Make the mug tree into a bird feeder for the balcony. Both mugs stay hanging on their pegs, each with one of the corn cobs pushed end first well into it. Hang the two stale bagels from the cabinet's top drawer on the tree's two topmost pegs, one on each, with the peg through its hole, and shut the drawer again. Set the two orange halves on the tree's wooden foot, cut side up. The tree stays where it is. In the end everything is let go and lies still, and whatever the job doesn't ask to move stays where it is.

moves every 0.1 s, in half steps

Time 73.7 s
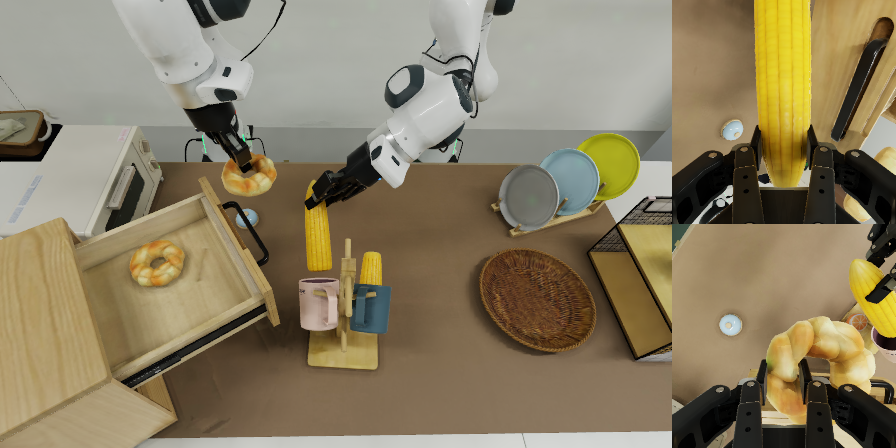C553 R458637386519598507562493422031e412591494 L493655376429568483446432451040e582596497

R501500496
R501500496
R501498496
R501498497
R501496497
R501496497
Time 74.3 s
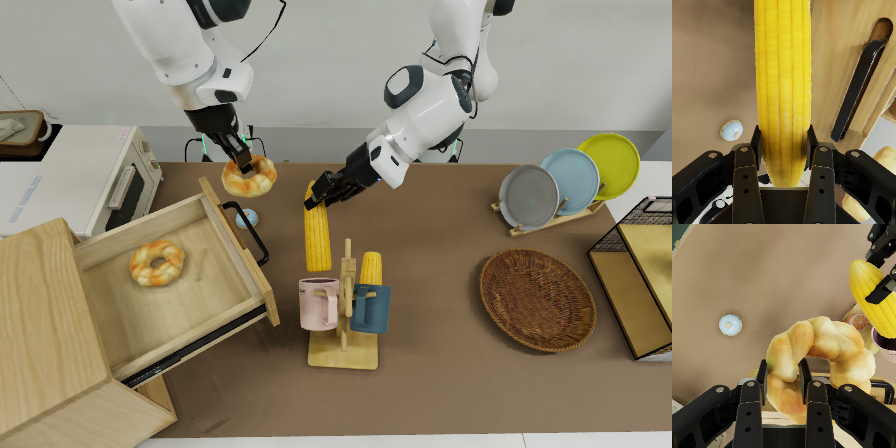C553 R458637386519598507562493422031e412592494 L493655376429568483446432451040e582596497

R501496497
hold
hold
hold
hold
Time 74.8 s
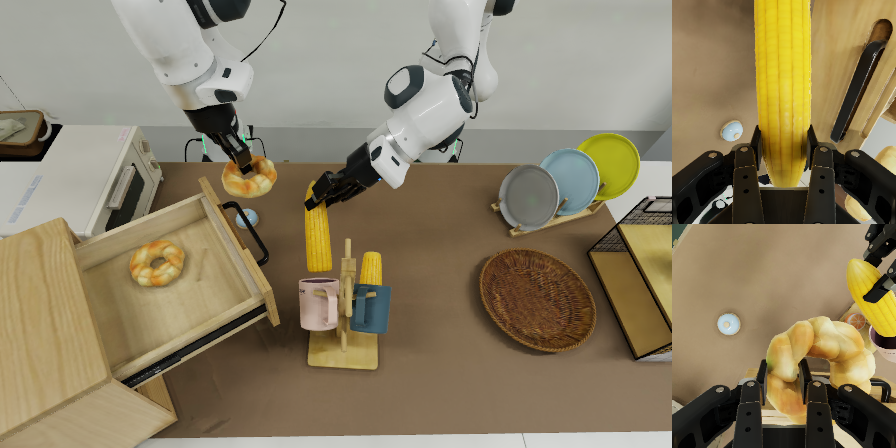C553 R459637385519598506562493422031e412592493 L493655376429568483446432451040e582597496

R499500504
R499500504
R499500504 L502514480
R499500504 L504528459
R499500504 L505544436
R499500504 L503552424
R499500504 L501548424
R499500504 L497536438502504506490
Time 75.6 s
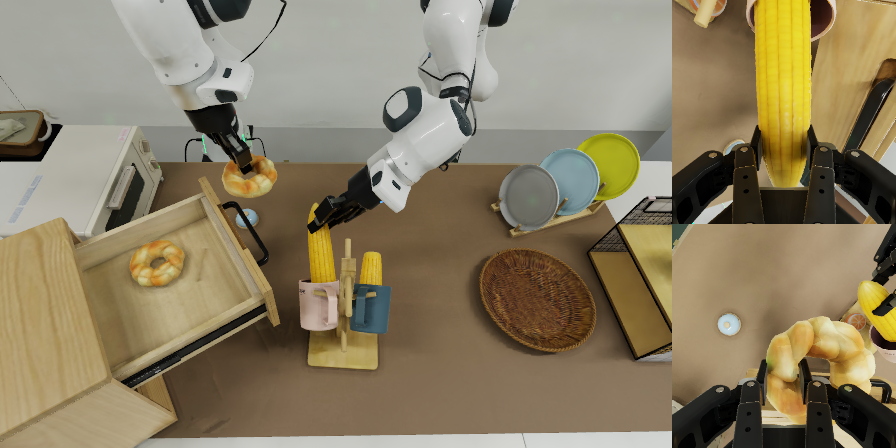C553 R459637386519598506562493422031e412592493 L495664366431570482445433450040e578601490

L495526451502504508490
L496520461500504508490
L497516470500504506490
L497512476502504506490
L496510480502504506490
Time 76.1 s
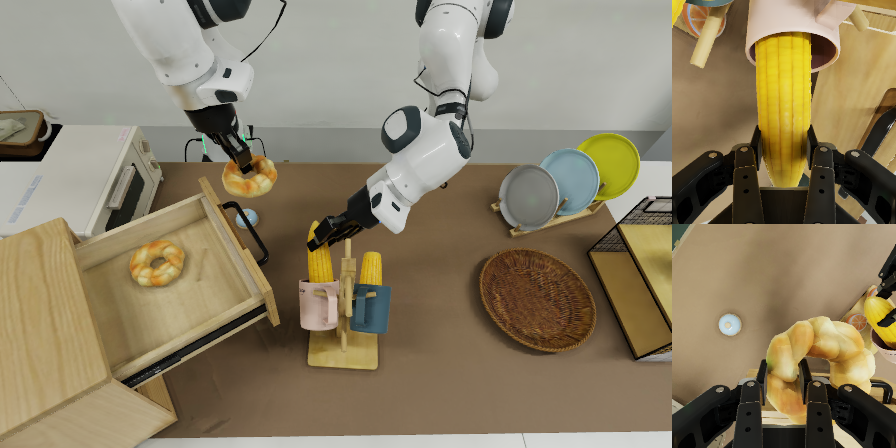C553 R459637386519598507562493422031e412592493 L495669360431570482445433450040e575605484

L497508482502504508490
L499508484502504508490
L499508484502504508490
L498506486502504506490
L499504490502504506490
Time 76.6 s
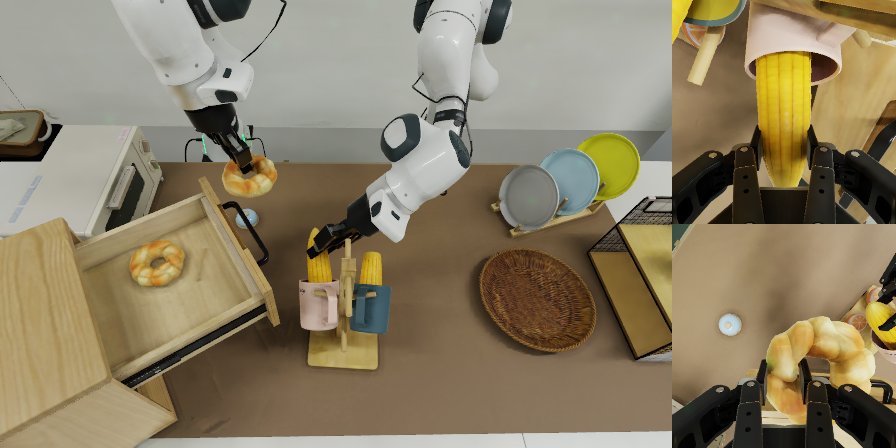C553 R459637386519598507562493422031e412592493 L495671357431570482445433450040e574606481

L498500494502504506490
L499498498502504508490
L500496500502504508490
L500496500502504508490
L500496500502504506490
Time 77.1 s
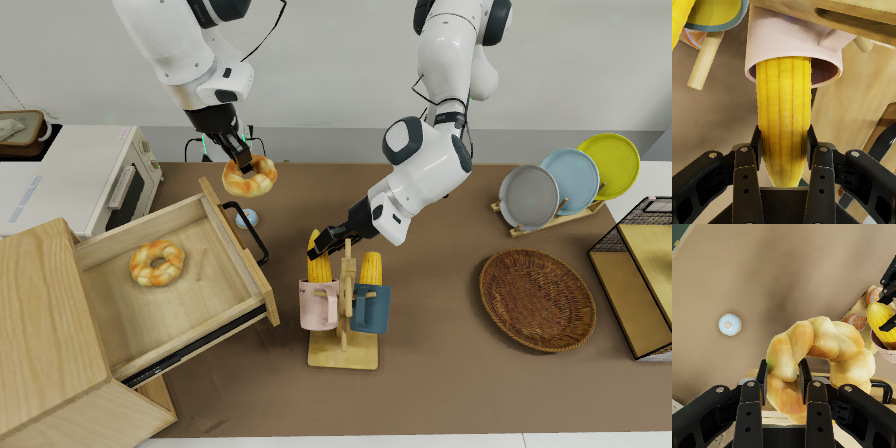C553 R459637386519598507562493422031e412592493 L495671356430569483446432450040e574607480

L497496499
L496498499
L494500502
L496500501
hold
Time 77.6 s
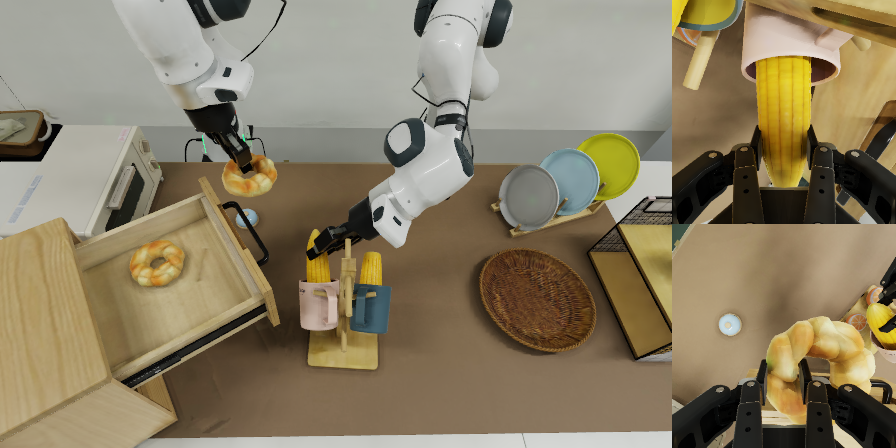C553 R459636386519598507562493422031e412592494 L494671356428568484446432450040e575608480

hold
hold
hold
L502500499500500500524
L500500500500500500524
L500500500500500500524
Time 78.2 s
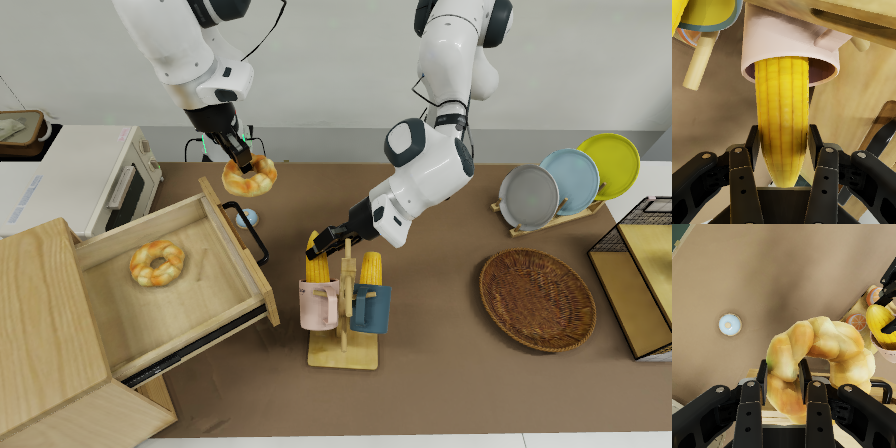C553 R459636386519598507562493422031e412592494 L494671356428568484446432450054e575608480

L501500502500500500517
hold
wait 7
L521484506
L541464510
L561432521498504501500
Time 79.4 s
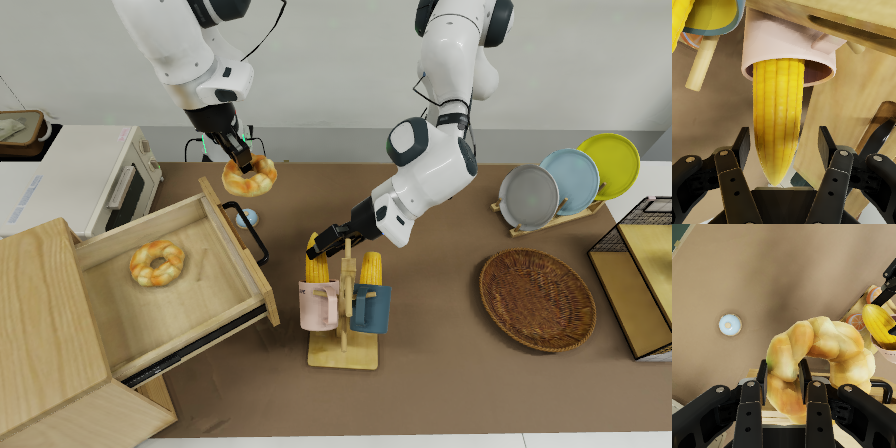C553 R459636386519598507562493422031e412592494 L496669356428567484447431451064e576607480

L579406532496508501500
L553398542491520505500
L521406552485530507500
L487420552482538508500
L462428547480542510500
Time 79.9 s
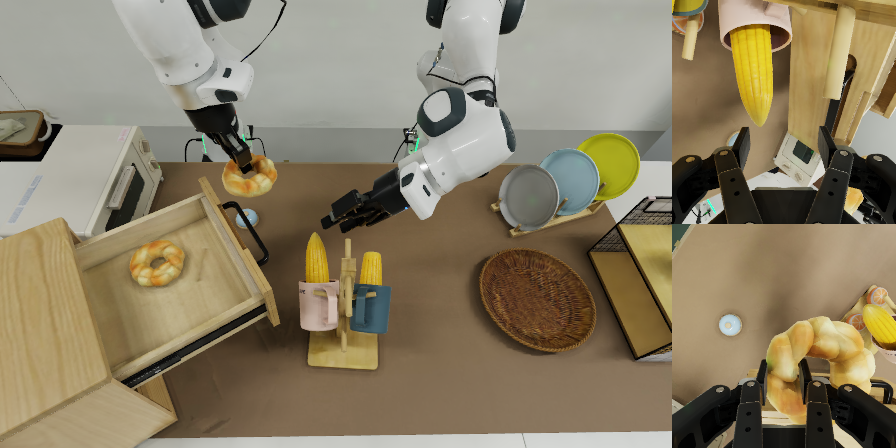C553 R459637386519598507562493422031e412592494 L502651362423563491444425465064e581603484

L452428540481542512500
L450428535481544514500
L452428528480544515500
L452430521480544515500
L449434518480542515500
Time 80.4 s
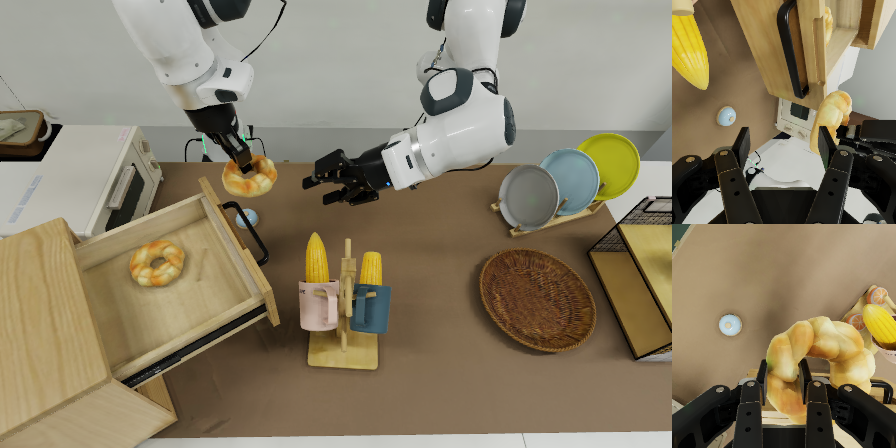C553 R459637386519598507562493422031e412592494 L492636371416554506445417492064e581604482

L447436519480544515500
L434462517485536511500
L428488510488526508500
L427508506493518504500
L444512503496510501500
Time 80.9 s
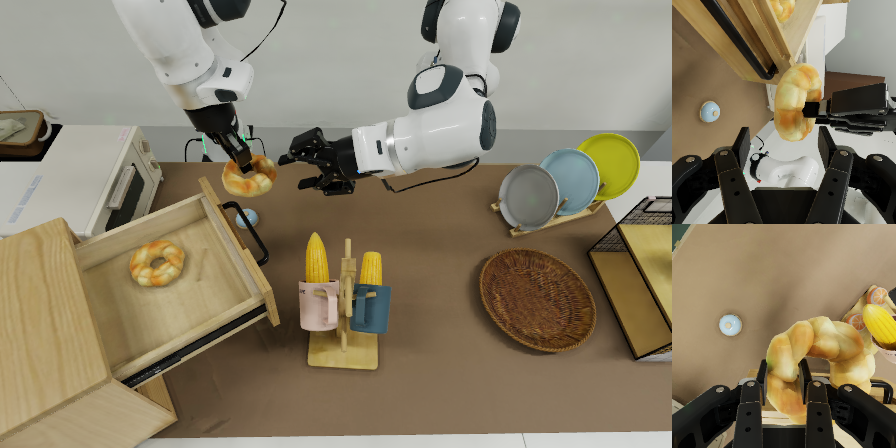C553 R459637386519598507562493422031e412592494 L481631376415550518451413509064e579609476

L454516502498506501500
L462516499
L466516498
L467516496
L468514493
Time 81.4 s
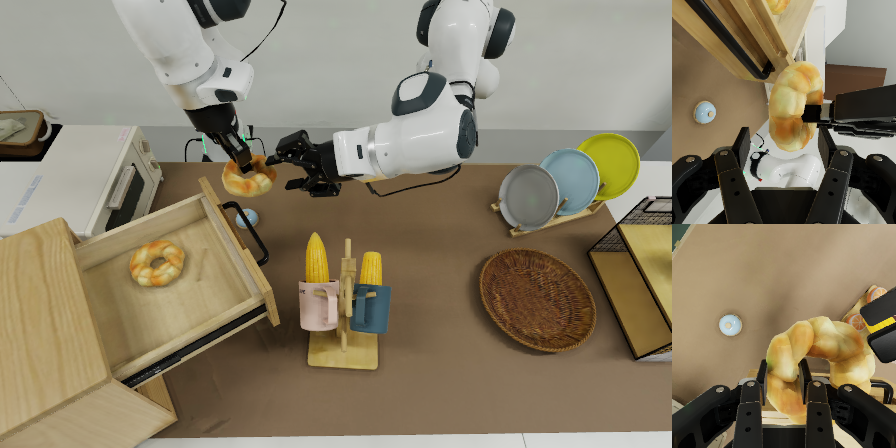C553 R459637386519598507562493422031e412592494 L475633378415549521452413511064e576611475

L470514493
L472512492
L472514492
L474514491
L480510490
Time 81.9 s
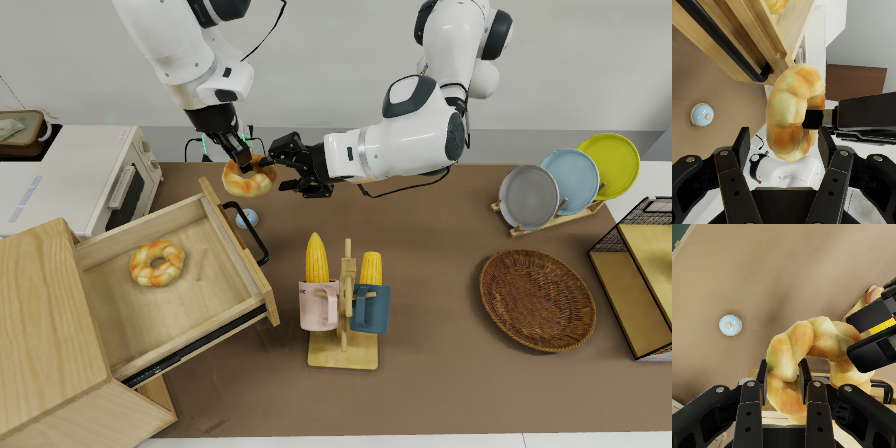C553 R459637386519598507562493422031e412592494 L472635379415549521452413511064e575611475

L484508490
L488506489
L488504489
L488504489
L488504489
L491504490
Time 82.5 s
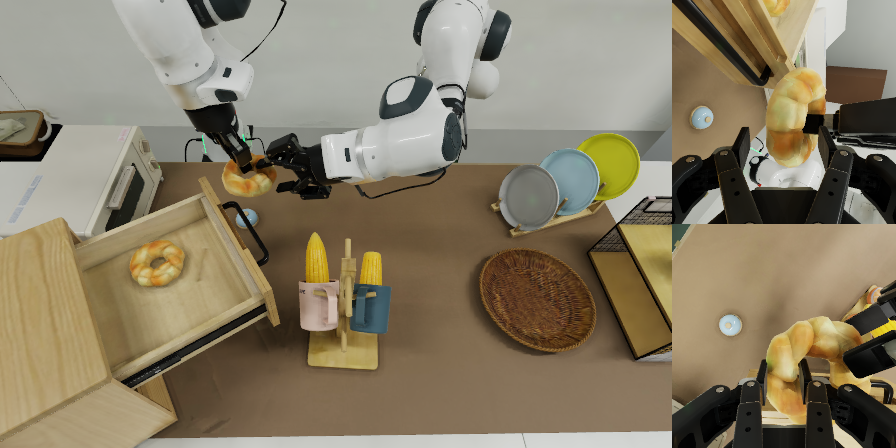C553 R459637386519598507562493422031e412592494 L471635378415549520452413512064e575611475

L494504494
L496502495
hold
hold
hold
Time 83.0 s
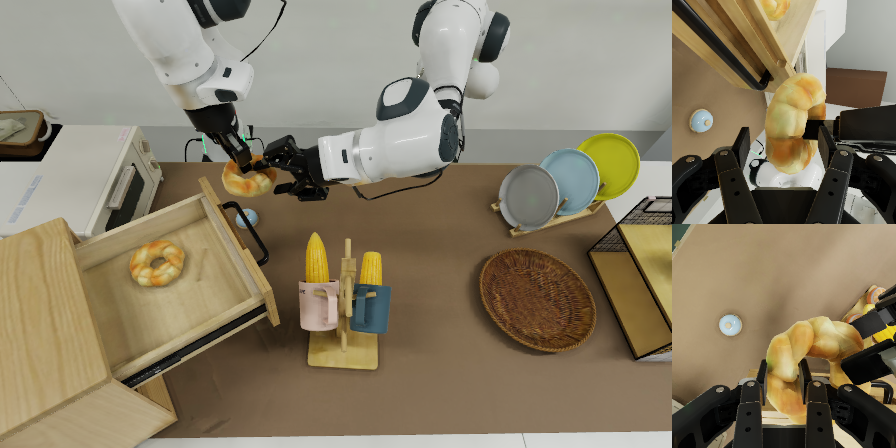C553 R459637386519598507562493422031e412592494 L470636377415549519452413512064e574612474

hold
hold
hold
hold
L503502501499500498460
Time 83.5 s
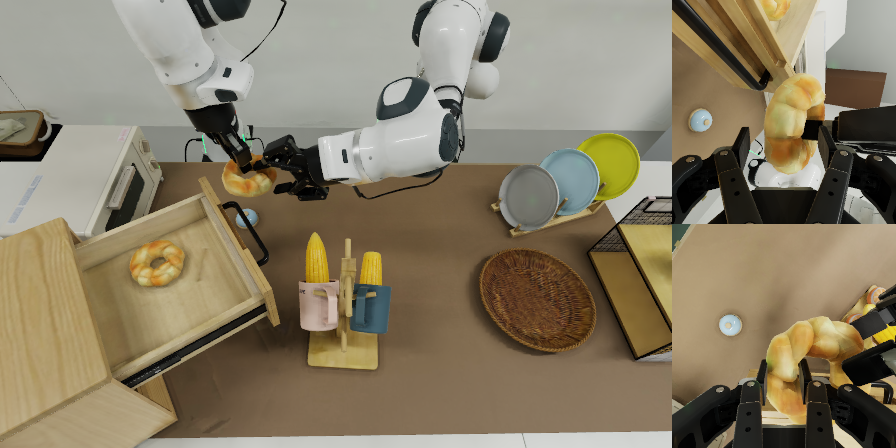C553 R459637386519598507562493422031e412592494 L470636377415549519452413511063e574612474

L503502501499500498460
L503502501499500498460
L503502501499500498460
L503502501499500498466
L503502501499500498467
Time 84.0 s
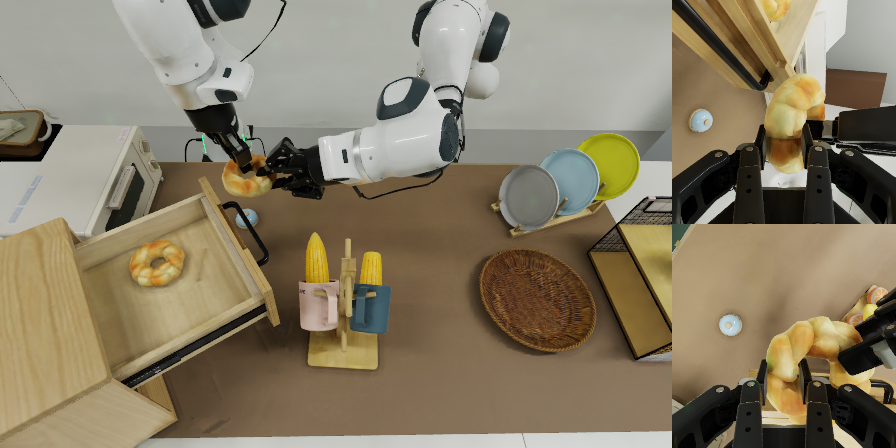C553 R459637386519598507562494422031e412592494 L470636377415549519452413511033e574612474

L503502501499500498467
L503502501499500498467
hold
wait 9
R499498498500500500518
R499498498500500500518
